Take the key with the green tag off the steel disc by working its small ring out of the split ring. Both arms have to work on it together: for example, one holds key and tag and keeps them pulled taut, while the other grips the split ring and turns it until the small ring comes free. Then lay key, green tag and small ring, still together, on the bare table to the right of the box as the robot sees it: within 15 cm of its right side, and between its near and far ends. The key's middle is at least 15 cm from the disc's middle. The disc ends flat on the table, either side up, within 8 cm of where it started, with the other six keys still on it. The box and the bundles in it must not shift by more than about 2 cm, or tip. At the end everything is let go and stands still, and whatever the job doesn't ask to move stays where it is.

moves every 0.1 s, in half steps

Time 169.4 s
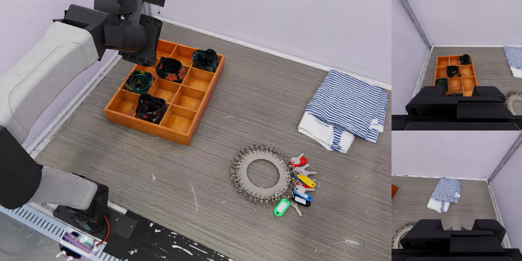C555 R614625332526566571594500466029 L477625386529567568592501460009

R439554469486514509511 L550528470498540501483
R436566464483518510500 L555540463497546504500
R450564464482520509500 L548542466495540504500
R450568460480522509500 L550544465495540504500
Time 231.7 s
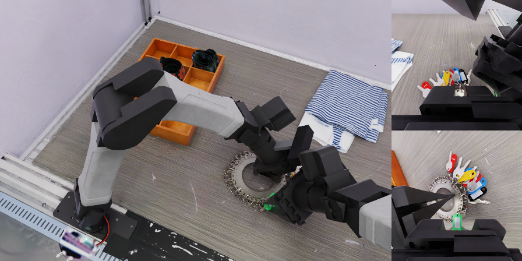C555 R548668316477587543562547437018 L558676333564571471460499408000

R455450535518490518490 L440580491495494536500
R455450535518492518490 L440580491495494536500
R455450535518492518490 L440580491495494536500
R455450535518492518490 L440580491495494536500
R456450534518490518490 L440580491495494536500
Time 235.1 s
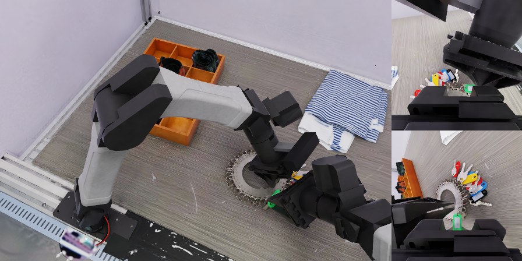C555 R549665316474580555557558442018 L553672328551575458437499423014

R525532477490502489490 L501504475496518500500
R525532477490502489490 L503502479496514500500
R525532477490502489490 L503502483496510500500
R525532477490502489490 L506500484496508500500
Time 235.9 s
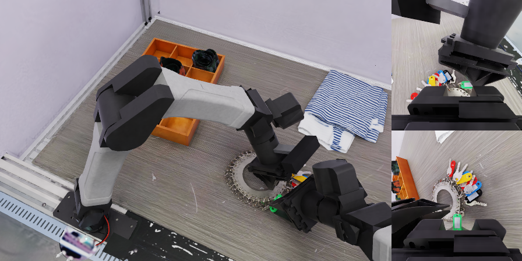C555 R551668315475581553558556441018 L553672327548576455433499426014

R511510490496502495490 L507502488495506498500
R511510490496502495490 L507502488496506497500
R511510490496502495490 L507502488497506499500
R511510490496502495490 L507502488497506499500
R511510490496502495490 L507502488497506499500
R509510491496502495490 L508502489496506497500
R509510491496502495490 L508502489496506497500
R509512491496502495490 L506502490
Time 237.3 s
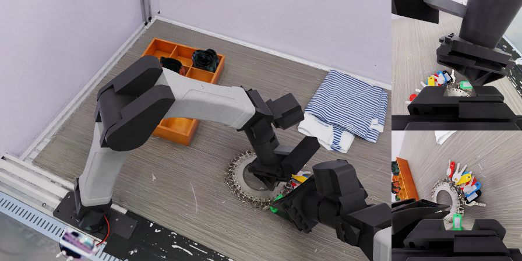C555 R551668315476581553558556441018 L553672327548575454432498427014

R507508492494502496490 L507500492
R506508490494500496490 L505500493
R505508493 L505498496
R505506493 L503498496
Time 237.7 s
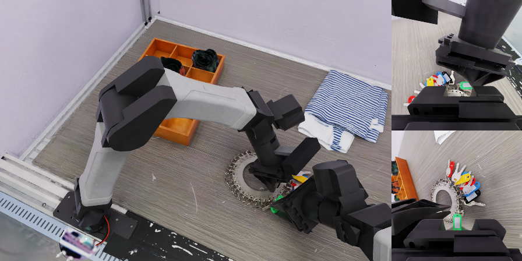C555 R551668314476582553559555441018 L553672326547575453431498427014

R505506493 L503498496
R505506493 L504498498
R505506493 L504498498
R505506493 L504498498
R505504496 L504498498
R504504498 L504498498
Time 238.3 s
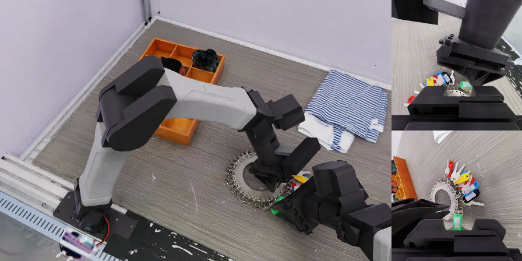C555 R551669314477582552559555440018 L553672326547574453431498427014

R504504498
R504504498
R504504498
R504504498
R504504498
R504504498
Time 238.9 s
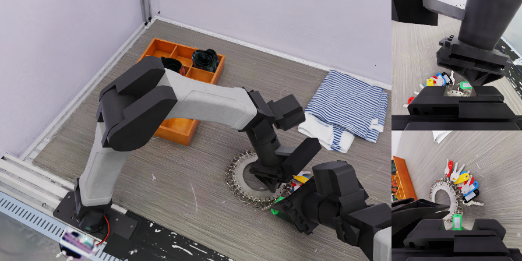C555 R552669314477582552559554440018 L554672326547574453431498428014

hold
hold
hold
hold
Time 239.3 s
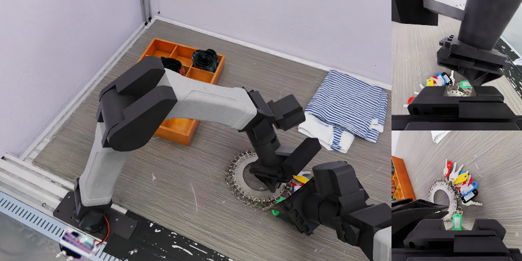C555 R552669313477583551559553440018 L554672326547574453431498428014

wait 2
R499496503
R499496503
R499496503 L500504500
R497494504 L501506497
R497492504 L502514495
R497488504 L503518492
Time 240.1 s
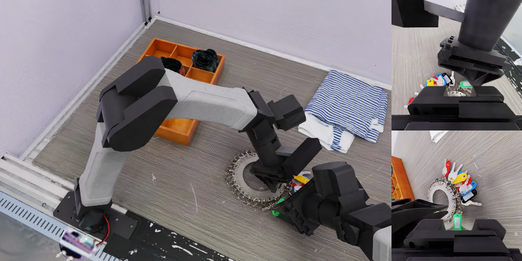C555 R552670313478583550559553439018 L554672325548574453431499428014

R496488506 L501520493
R496486506 L498524492
R496486506 L496526491498496505500
R496486506 L494526492498496505500
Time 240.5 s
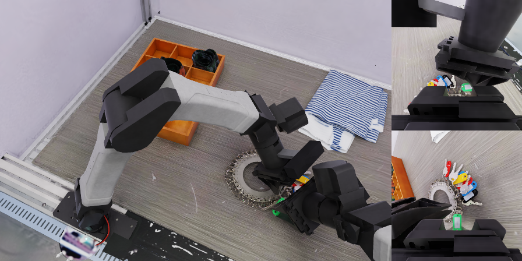C555 R552669313478584550559552439018 L556673325549573453430501429014

R496486506 L493526490498496505500
R496486506 L491528491499496507500
R496488506 L488526493497496508500
R496490506 L487524495497496508500
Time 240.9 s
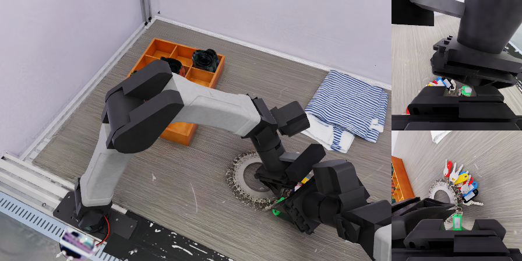C555 R552669313478584550559552439018 L557674324549573452430501429014

R496490506 L486522498497494508485
R496490506 L486518498499494507485
R495490504 L486518498499496507500
R495490504 L486520498499496507500
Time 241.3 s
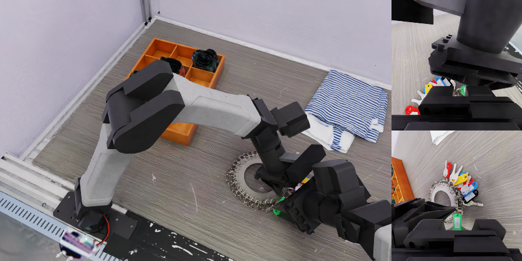C555 R553669314479584550560552439018 L557674323549573452430500429001

R494490505 L485518501499496507500
R494490505 L485518501499496507500
R494490505 L485518501499496507499
R493490503 L485518501499496507499
R493490503 L485518501499496507499
R493490503 L485518501499496507499
R493490503 L486516502501496506499
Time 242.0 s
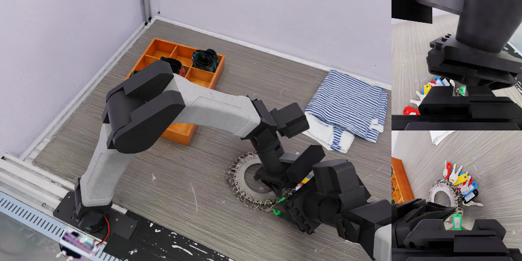C555 R553669313479584550560551438018 L557675323549572451430499429001

R494490505 L487514504502496508499
R492488506504500505490 L487514504503496507499
R493488508504500505490 L487512504503496507499
R493488508504500505490 L487512506503496507499
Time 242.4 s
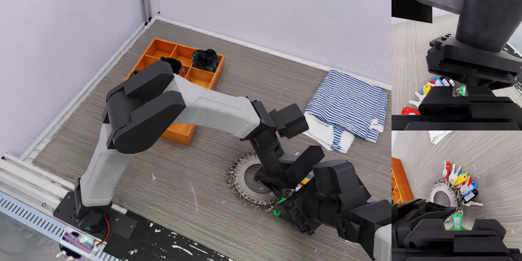C555 R553669313480584549560551438018 L557675322549572451430499429001

R493488508506500504490 L487510506503496507499
R493488508506500504490 L487510506503496507499
R491488509506500504490 L487510506503496507499
R493488508506500504490 L487510506503496507499
R493488508506500504490 L487510506503498507499
R493488508506500504490 L487510506503498507499
R491488509506500504490 L487510506503498507499
R491488509506500504490 L487510506503498507499
R494488510506500504490 L487510506503498507499
R494488510506500504490 L487510506503498507499
R494488510506500504490 L487510506503498507499
R494488510506500504490 L487510506503498507499
R494488510506500504490 L487510506503498507499
R494488510506500504490 L488510503503498507499
R494488510506500504490 L488508503503498507499
R494488510506500504490 L489508505503498507499
R495488509506500504490 L487510506503498507499
R495488509506500504490 L487510506503498507499
R495488509506500504490 L489510505503498507499
R495488509506500504490 L489508505503498507499
R495488507504500505490 L489508505502498504499
R496490506504500505490 L489508505499498503499
R497490504503500507490 L489506505495498498499
R498490501503500510490 L490504503491498495499
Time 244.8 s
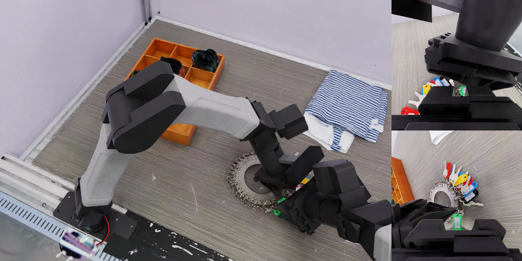C555 R553669313479584550559551438018 L557675322550571450430499429001

R502492499502500513490 L491502504487498491499
R504494498502500513490 L492500506485496487499
R506496495502500513490 L494498505482496486499
R505498493501500511490 L495494507482494486499
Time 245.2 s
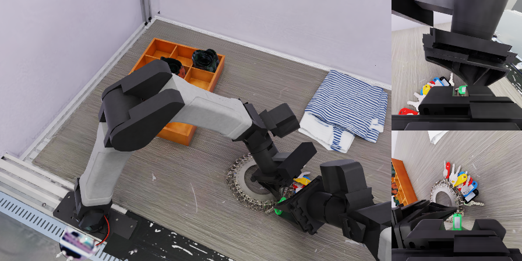C555 R553667313474583550555555437018 L557676322555564445430499429001

R507500492503498510490 L495492509482494486499
R507502492503498507490 L494490510484496485499
R507504492503498507490 L494488512484496485499
R506506490 L494486512484496485499
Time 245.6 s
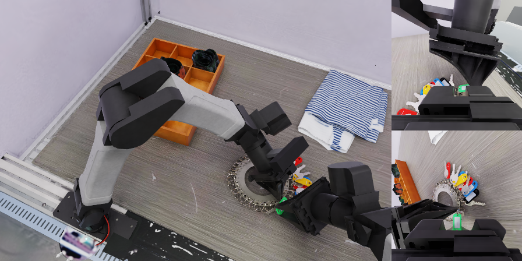C555 R554667313470581551552558438018 L557675321559554441430498428001

R506508490504498503490 L494486512484496485499
R506508490504498503490 L494486512484496485499
R508510489 L497484512484496485499
R508510489502500504490 L497482512486496485499
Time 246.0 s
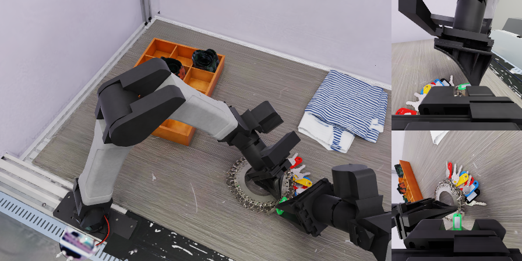C555 R554666313468579553551561440018 L556675322563546437430498428001

R510512489 L497482512486496485499
R510516489 L497482512485496483499
R510516489500500500490 L500480513485496483499
R510516489 L502480513485498483499
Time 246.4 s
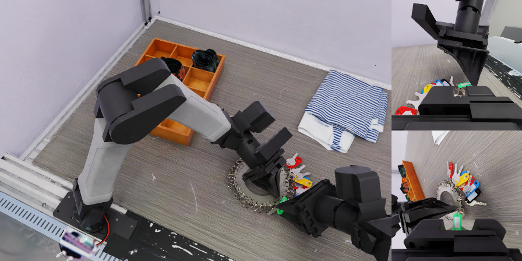C555 R554665313466577555550564441018 L556675322567537435431497428001

R512518488 L502478513485498483499
R511522486496502500490 L502480513485500483499
R512524483495500498490 L501484511486500485499
R511528481492500497490 L502484508489502485499
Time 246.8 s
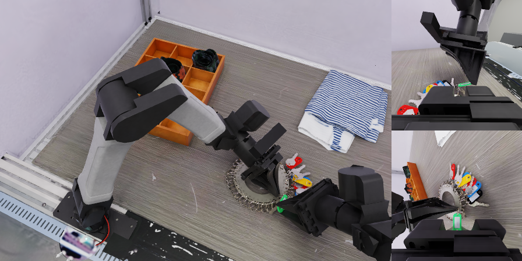C555 R554664313465575557549566443018 L556674323569530435432497427001

R510528480492500497490 L502484508492502488499
R510528480491500495490 L502484508494502492499
R510528480491500495490 L502486508497502493499
R510528480489500496490 L501486506497502493499
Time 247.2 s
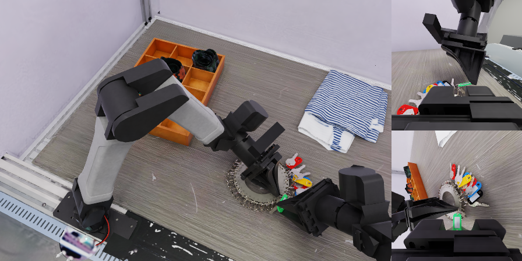C555 R554664313465574557549567443018 L556673323570529434432496426001

R510528480489500496490 L502486508497502493499
R510528480489500496490 L502486508497502493499
R510528480489500496490 L502486508497502493499
R510528480489500496490 L501486506498502492499
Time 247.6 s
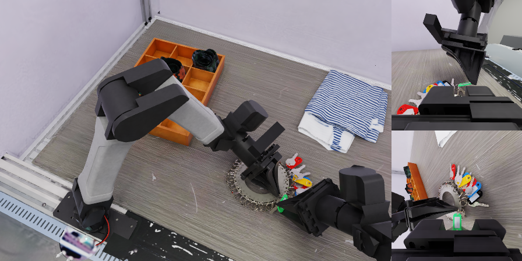C555 R554665313465574557549566443018 L556673323570528435433496426001

R510528480489500496490 L501486506498504492499
R507524481491500495490 L503486505498504492499
R504518485492500497490 L503484507498504492499
R505514487494500496490 L503484507498504492499
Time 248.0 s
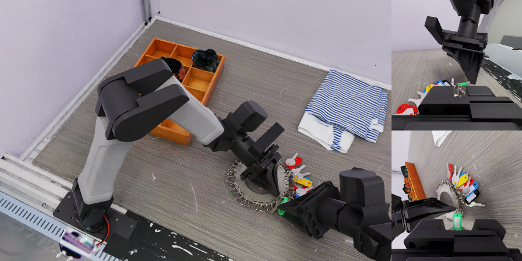C555 R555666312465575556549566442018 L555674323570528435433496426001

R503514488494500496490 L503484507498504492499
R503514488494500496490 L503484507498504492499
R503514488494500496490 L503484507498504492499
R503514488494500496490 L503482507498504492499
R503514488494500496490 L503482507498504492499
R503514488495500498490 L505484506498502492499
R504512489495502498490 L505484506500502491499
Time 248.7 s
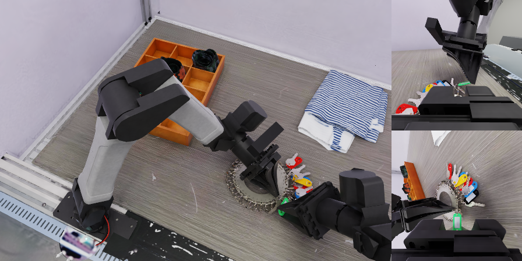C555 R555667312465575556549565442018 L555674323570528434432495427001

R504510489495502498490 L505484506500502491499
R503508492 L505484506501502493499
R503508492 L505484506501502493499
R503508492 L505484506501502493499
R503508492 L505484506501502493499
R503508492 L505484506501502493499
R503508492 L505484506501502493499
R504506494 L505482506501502493499
R502504495 L505478506498502492499
R502504495 L505474506498502492499
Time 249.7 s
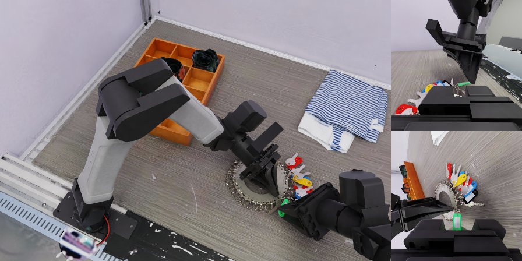C555 R555667312465576556549565442018 L555674323570527433432495427001

R502502495 L503472507497500490499
R500498496 L505468506497500490499
R500496496 L503466507497500490499
R497496495 L503464505499502489499
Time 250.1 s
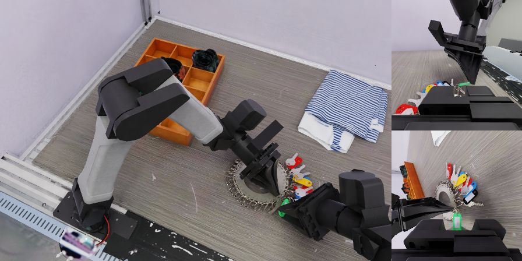C555 R555667312466576556549565442018 L555673323570526433432493427001

R497498495493500499490 L503462505499502489499
R499498494493500499490 L503460505501502488499
R499500494490502498490 L503456507501502488499
R498500492489502496490 L503454507501500488499
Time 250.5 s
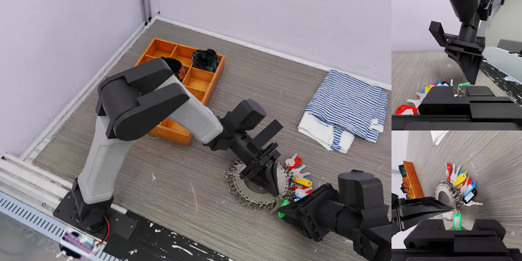C555 R554667311466576555550564442018 L555672322569525432432492427001

R498500492488502494490 L503452510503500488499
R501502493488502494490 L503450510503500488499
R501502493488502494490 L503446512505500487499
R500506491488504493490 L503446512506500488499
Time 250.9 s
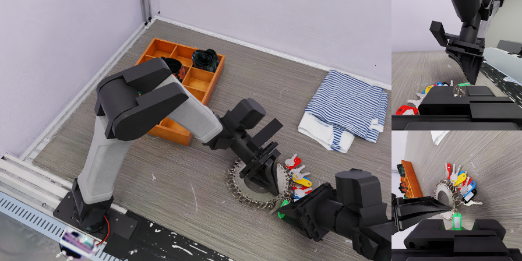C555 R554666311468577554551563441018 L555672322569524432432492427001

R500508491487504491490 L503446510504500489499
R501508493488506488490 L503444512504500489499
R504508494489508485490 L506442513505500487499
R505510496489510485490 L508440512507500486499
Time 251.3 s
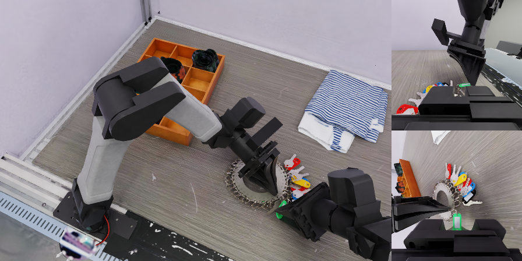C555 R553666310471579554554560441018 L554671322569525432432490427001

R506510495488512484490 L509438514506500484499
R506512495488512484490 L509436514507500483499
R508510494489510485490 L511438513507500483499
R510510493489510487490 L511438513507500483499
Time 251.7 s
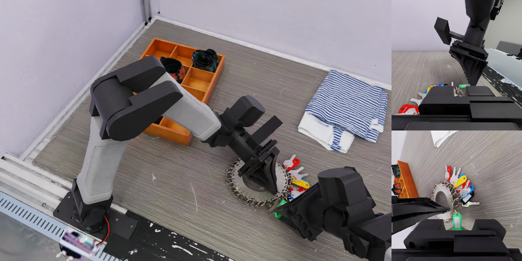C555 R552666311478581554556556439018 L553670323569525432432490427001

R510510493489508492490 L511442513507502483499
R510512493489506492490 L511444513507502483499
R510512493490506494490 L512444512507502483499
R512510492490506494490 L512444512507502483499
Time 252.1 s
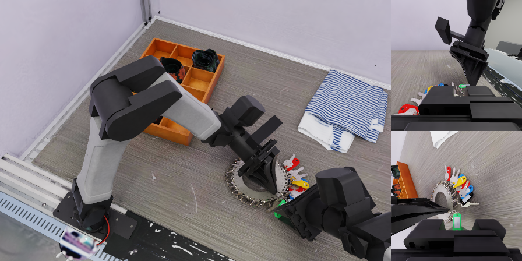C555 R552666311479581554556556438018 L553670323569525432432489427001

R512510492490506494490 L512442512507502483499
R512510492490506494490 L512444512507502483499
R510510493490504494490 L512442512507502483499
R510510493490504494490 L512442512507502483499
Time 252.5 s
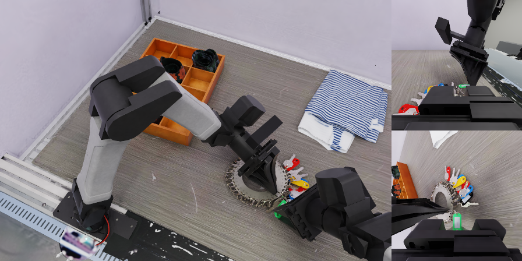C555 R552666311479581554555555438018 L553670323569525432432489427001

R510510493490504494490 L512444512507502483499
R510510493490504494490 L512444512507502483499
R510510493490504494490 L512444512507502483499
R510510493490504494490 L513442514507500483499
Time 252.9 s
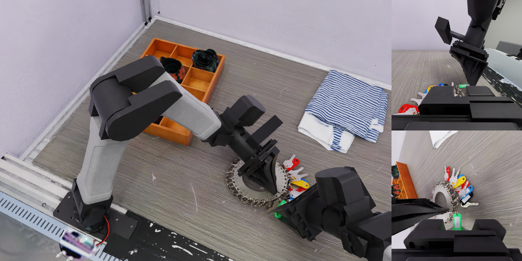C555 R552666311480582554555555437018 L553670322569525432432489427001

R510510493491504495490 L512444512508502480499
R509508491493504495490 L513442514508502480499
R507508492494502496490 L513444514508502480499
R507508492494502496490 L513444514508500480499
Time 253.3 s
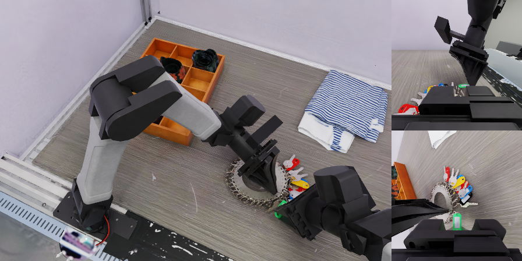C555 R552666311481583553555554436018 L553670322569525432432489427001

R507508492494502496490 L513444514509500482499
R506510490 L513442514508500480499
R506510490 L513444514508502480499
R506510490 L512444512509502482499
R507510492 L513444514508502480499
R506510490 L513444514507500483499
R506508490 L512444512507500483499
R506508490 L513444514507500483499
R506508490 L513444514507500481499
R506510490496500495490 L513442514507500481499
R508512489494500496490 L513440514508502480499
R509516487492500493490 L512438512509502482499
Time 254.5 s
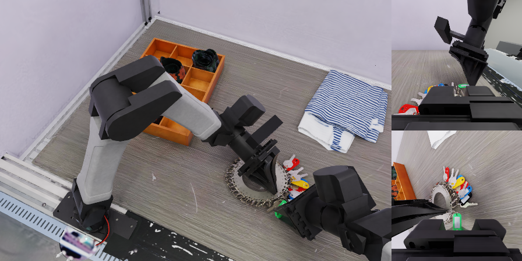C555 R553667311481583553555553436018 L553669323569525432432489427001

R511520486489500490490 L512436512509502482499
R513524481484500485490 L513432514507500483499
R516528479483500484490 L515428513508500480499
R518530473482500482490 L516426515508500480499
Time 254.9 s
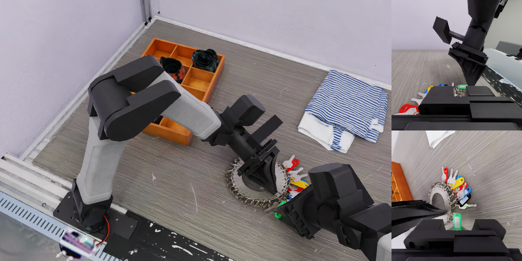C555 R553668311484585550558549435018 L553669322569526432432488427001

R519532471481500483490 L516424515508500480499
R518532469480502481490 L516424515508500480499
R517532470480502481490 L518422514508502480499
R515528475482502482490 L518420514508502480499
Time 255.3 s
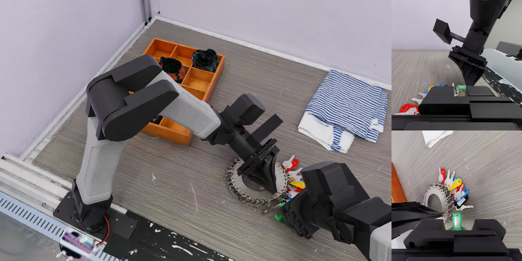C555 R553669311490588547560543432018 L552668322569526432433487427001

R513528476484502481490 L518416514508502479499
R513528476484502481490 L519414513508502476499
R511528477483502479490 L519410513510502475499
R511528477484502481490 L519406513510504475499
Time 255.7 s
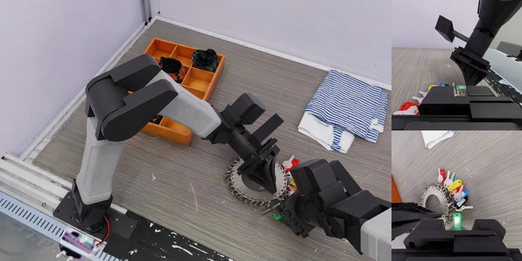C555 R553670311497589545562537431018 L552669323569528433434486426001

R509528478485502483490 L519404511509504473499
R509526478484502485490 L520402510509506472499
R509524478484502485490 L520400510510506471499
R508522479485502487490 L522400509510506471499
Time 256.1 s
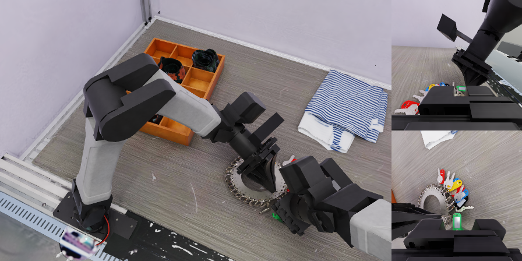C555 R552671312503590544564532430018 L552668323569529434435484426001

R506522480485502487490 L522398509510506469499
R505522482486500489490 L522398509510506469499
R500518487488500493490 L523400507510508469500
R480498514 L519418498508508474500
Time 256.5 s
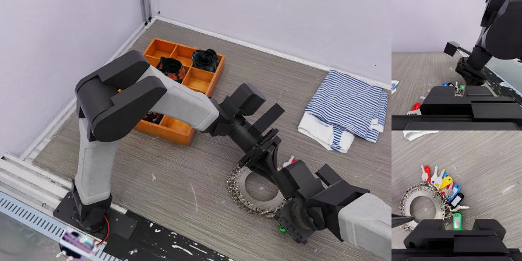C555 R557676306515594532566515426018 L553662326571527435435490424000

R469486528511500508490 L514436491506510480500
R500500500500500500490 L500500500500500500500
hold
R497500504
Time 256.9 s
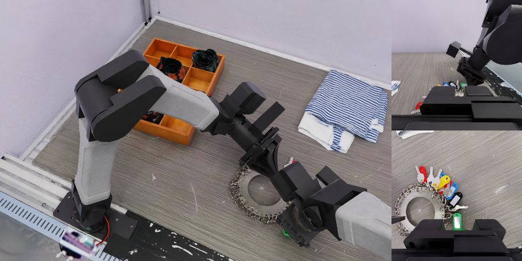C555 R559676304520594529566509426018 L553662326572527436436490424000

R485498511505498506490 L502494495
R479498517507498510490 L503494492
R476498520508498512490 L503492492
R474496524509498514490 L503492492
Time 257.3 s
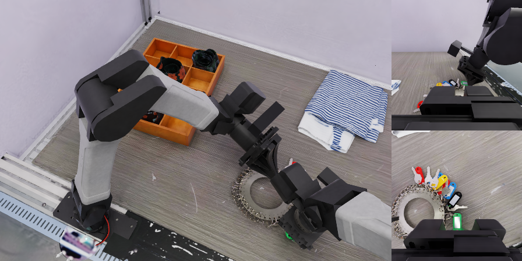C555 R560677302522594527566506425018 L553662327572527436436489424000

R474496524511498513490 L503492492
R472496525511498515490 L503492492
R472496525511498515490 L503492492
R472496525511498515490 L504492494
R470496525511498515490 L502494495
R470494525513498518490 L501494497501502497514
R469490524516498524490 L501494497501502497514
R465482524524496535490 L503494496501502497513
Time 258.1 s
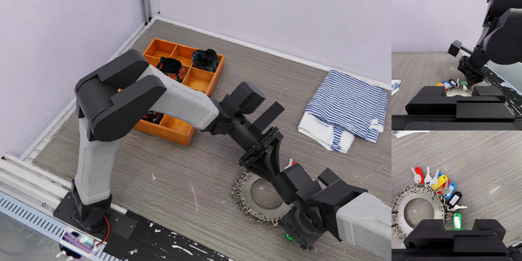C555 R561677302522594528566507425018 L553662327572527436436489424015

R461474521529496546490 L503494496
R456468523533494555490 L506498490509504505500
R449464527537490560490 L508502485516506510500
R447466532539488563490 L515504475527508518500
